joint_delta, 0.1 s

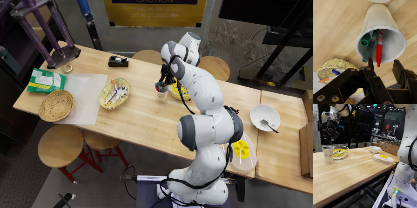R joints -14 12 19 -103 22 107 -114, 575 139 179, -16 42 -90, -94 -34 1, 36. Camera -113 175 1202, 47 0 -88, 0 -100 0

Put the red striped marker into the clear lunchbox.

R508478504477504520526499
